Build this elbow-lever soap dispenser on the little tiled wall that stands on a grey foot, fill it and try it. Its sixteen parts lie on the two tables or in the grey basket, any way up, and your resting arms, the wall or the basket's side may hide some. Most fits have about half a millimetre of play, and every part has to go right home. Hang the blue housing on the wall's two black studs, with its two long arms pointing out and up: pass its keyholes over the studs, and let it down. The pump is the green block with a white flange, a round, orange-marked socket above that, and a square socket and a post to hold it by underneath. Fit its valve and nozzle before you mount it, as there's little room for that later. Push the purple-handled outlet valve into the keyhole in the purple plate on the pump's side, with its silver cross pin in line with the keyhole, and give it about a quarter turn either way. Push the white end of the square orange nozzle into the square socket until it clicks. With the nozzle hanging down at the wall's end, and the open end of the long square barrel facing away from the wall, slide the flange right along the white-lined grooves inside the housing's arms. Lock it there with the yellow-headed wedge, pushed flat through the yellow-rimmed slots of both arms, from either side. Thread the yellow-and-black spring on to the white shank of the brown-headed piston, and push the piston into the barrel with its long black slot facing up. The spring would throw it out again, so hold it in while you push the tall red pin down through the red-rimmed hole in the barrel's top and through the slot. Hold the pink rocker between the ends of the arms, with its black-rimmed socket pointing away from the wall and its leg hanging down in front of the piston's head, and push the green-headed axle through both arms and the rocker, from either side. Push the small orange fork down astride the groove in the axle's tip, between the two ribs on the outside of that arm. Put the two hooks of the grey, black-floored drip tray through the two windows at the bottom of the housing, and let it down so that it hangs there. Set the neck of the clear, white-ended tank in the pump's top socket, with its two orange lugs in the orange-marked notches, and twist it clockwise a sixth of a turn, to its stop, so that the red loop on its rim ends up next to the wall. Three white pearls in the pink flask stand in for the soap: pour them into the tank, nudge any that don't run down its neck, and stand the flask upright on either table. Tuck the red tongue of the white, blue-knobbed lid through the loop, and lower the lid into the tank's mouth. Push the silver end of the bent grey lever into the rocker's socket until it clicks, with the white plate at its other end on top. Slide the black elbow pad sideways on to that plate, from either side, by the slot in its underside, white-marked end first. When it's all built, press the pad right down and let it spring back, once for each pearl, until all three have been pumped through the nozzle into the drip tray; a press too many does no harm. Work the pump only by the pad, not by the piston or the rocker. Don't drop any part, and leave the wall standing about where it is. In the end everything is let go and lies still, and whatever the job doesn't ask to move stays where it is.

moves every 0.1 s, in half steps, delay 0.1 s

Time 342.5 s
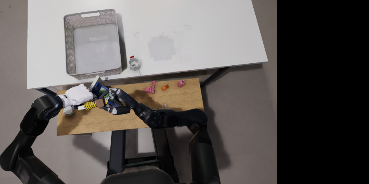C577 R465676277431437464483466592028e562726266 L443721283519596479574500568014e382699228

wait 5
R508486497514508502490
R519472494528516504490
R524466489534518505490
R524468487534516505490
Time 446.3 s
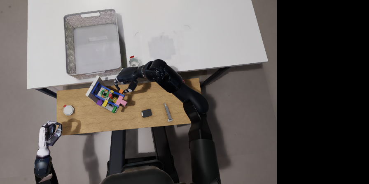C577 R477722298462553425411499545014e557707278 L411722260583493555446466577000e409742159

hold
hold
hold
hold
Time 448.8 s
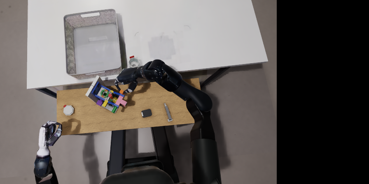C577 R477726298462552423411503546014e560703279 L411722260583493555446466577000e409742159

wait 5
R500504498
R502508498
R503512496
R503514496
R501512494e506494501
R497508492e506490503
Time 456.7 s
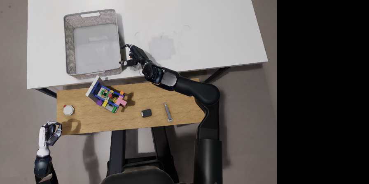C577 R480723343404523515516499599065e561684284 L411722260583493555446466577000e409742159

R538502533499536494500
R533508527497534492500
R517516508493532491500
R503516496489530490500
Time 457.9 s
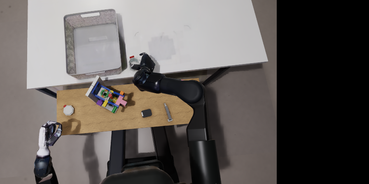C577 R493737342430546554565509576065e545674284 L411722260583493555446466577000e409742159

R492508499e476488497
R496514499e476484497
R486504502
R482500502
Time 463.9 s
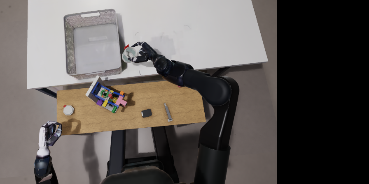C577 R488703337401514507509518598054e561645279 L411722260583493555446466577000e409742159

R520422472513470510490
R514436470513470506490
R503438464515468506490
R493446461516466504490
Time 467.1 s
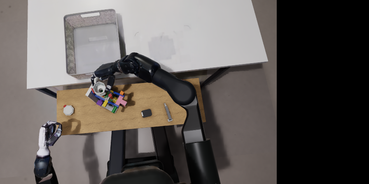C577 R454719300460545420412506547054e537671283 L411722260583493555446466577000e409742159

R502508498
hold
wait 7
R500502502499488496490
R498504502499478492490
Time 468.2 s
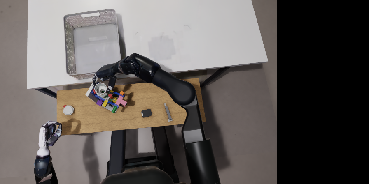C577 R455720300462545419411508545054e536673283 L411722260583493555446466577000e409742159

R488510500501484496490
R483516492500492500490
R489516490
R499516494e500526500
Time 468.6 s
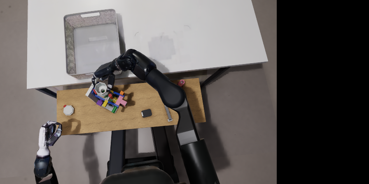C577 R454721301471546416408510537054e529676281 L411722260583493555446466577000e409742159

R504516497e510526501
R508522497
R508516499
R504504503
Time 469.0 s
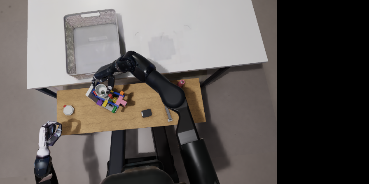C577 R454724300472546416408510537054e530680281 L411722260583493555446466577000e409742159

R504500503
hold
hold
hold
hold
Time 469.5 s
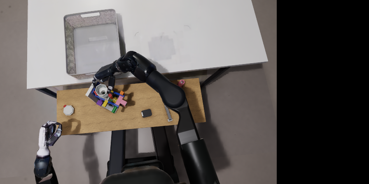C577 R455724300471546416408510537054e530680281 L411722260583493555446466577000e409742159

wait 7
R500502502
R500504502
R500506500
R500508498
R500508498
R500506498
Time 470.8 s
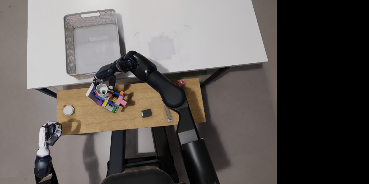C577 R455725300471546416408510537054e530680281 L411722260583493555446466577000e409742159

R501506496e510518501
R503504496e512518502
R507512493
R508512497
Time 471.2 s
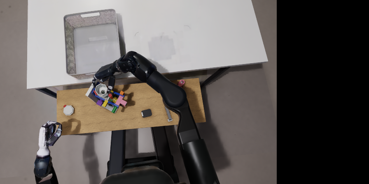C577 R455725300471546416408509537054e531682281 L411722260583493555446466577000e409742159

R504504501
R500502500
R500504500
R498508500
R498510500e498518498
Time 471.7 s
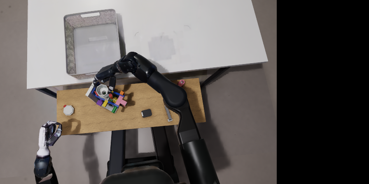C577 R455726300471546416408510537054e531683281 L411722260583493555446466577000e409742159

R498510498e497520496
R499512496
R500510498
R498504498
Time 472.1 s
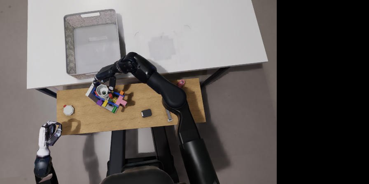C577 R455727300471546416408510537054e531685281 L411722260583493555446466577000e409742159

hold
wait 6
R500504500
R502508500
R500512500
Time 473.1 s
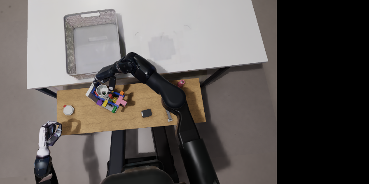C577 R455728300471546416408510537054e530686281 L411722260583493555446466577000e409742159

R500512500
R500512500
R500512502
R500508500
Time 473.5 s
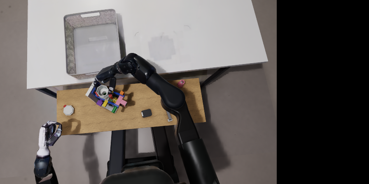C577 R455730300471546416408510537054e530687281 L411722260583493555446466577000e409742159

Re504510499
hold
R502506500
R502504502
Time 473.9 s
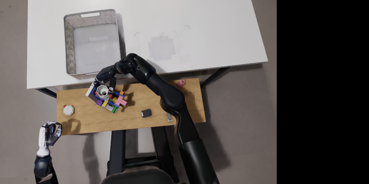C577 R455730300471546416407510537054e531688281 L411722260583493555446466577000e409742159

R502504502
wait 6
R500502500500512500490
R500502500500522500490
R506502503502526502490
R506502503502528502490
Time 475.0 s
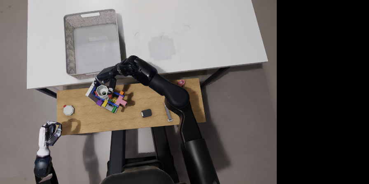C577 R455730300462546420413510548054e536688282 L411722260583493555446466577000e409742159

R506502503502528502490
R504502501502526502490
R504502501500522502490
R504502499500520500490
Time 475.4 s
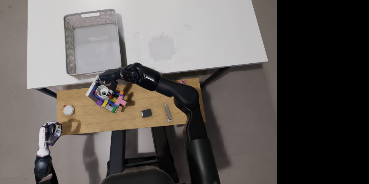C577 R455730300449546427421510561054e544690283 L411722260583493555446466577000e409742159

R502504498500518500490
R502502498500516500490
R502502498500514500490
R502502498500514500490e511468506
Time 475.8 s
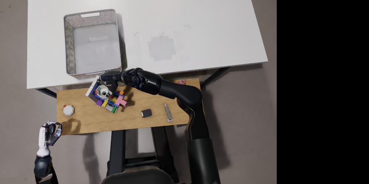C577 R455730300440546434430509570054e547690283 L411722260583493555446466577000e409742159

R502504500500514500490e509444509
R503498504504514497490
R502500500504514497490
R504500501504512497490
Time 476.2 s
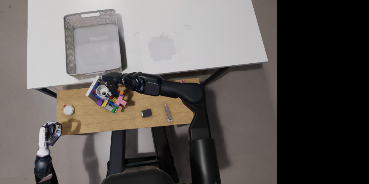C577 R455730300432543440438510578054e548682284 L411722260583493555446466577000e409742159

R504500501503512496490
R504502501503514496490
R502502500503516496490
R502502500503518496490
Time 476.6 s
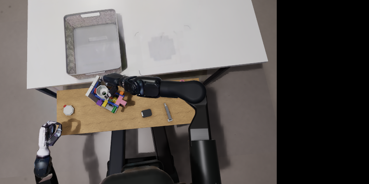C577 R455730300426543449448510585054e547675285 L411722260583493555446466577000e409742159

R502502500503518496490
R502502498503516496490
R502502498503520496490
R502502498503522496490e476466495
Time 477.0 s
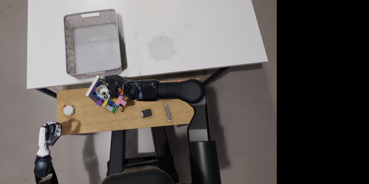C577 R455730300419543460461510591054e544669284 L411722260583493555446466577000e409742159

R502502498503522494490
R502502498503522494490
R502504498503522496490
R503504496503522496490
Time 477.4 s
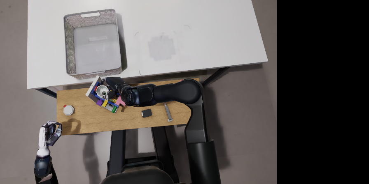C577 R455730300413544475477510597054e540665283 L411722260583493555446466577000e409742159

R504504499501520496490e471476492
R502504498501518496490e469470490
R500502498503514496490
R503502496503510496490
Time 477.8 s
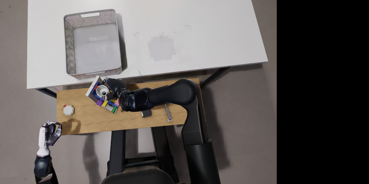C577 R455730300411544486489510599054e536663282 L411722260583493555446466577000e409742159

R504504501500506498490e483482494
R504504501e487482494
hold
R504504501
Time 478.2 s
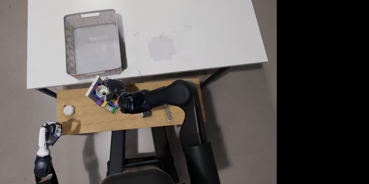C577 R455730299411544489492509599054e534661281 L411722260583493555446466577000e409742159

R506504501
R506504501
R504504501
R504504503
R504504501
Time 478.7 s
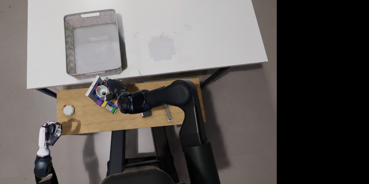C577 R454730299411544489493509599054e533660281 L411722260583493555446466577000e409742159

R504504501
R504504501
R504502501
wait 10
R500502500500500498527
R500502502500500498527
R500502500500500500516
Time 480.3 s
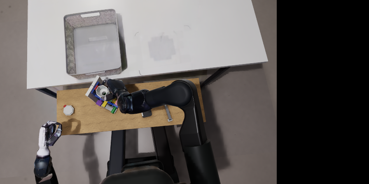C577 R458733300413549491495511599067e533660281 L411722260583493555446466577000e409742159

R476478495503496510505
R484480500503498506500
R492488501
R494492501
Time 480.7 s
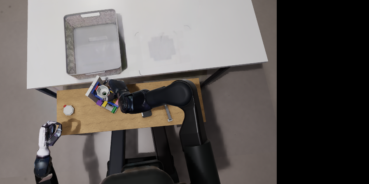C577 R456732300412546490494511599069e533661281 L411722260583493555446466577000e409742159

R496482499
R496474499
R498460502
R504454503e489434480
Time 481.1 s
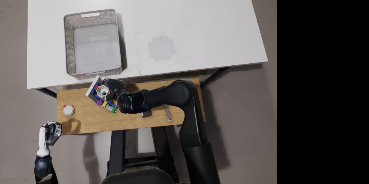C577 R455727300411545490494510599069e533657280 L411722260583493555446466577000e409742159

R504468503e488444482
R492470501506496503500
R490484497
hold
